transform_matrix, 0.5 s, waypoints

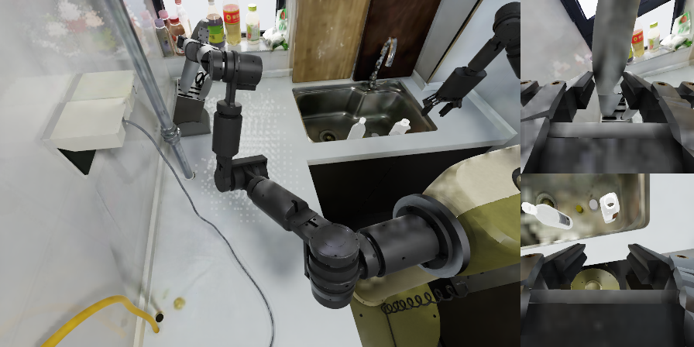R 447 -315 338, 12 -4 -99, -32 -95 0, 58. L 705 533 605, 94 6 -35, -10 -91 -41, 38. Camera -79 558 1008, 54 -16 -82, -28 -96 0
right matrix: 0.939 -0.320 0.122 0.447 -0.317 -0.947 -0.044 -0.315 0.130 0.003 -0.992 0.338; gripper: 0.058
left matrix: 0.337 -0.098 0.936 0.705 -0.419 -0.906 0.056 0.533 0.843 -0.411 -0.347 0.605; gripper: 0.038

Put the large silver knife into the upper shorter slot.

right matrix: 0.940 -0.319 0.122 0.447 -0.316 -0.948 -0.044 -0.315 0.130 0.003 -0.992 0.338; gripper: 0.059
left matrix: 0.347 -0.095 0.933 0.705 -0.419 -0.906 0.063 0.536 0.839 -0.412 -0.354 0.600; gripper: 0.000
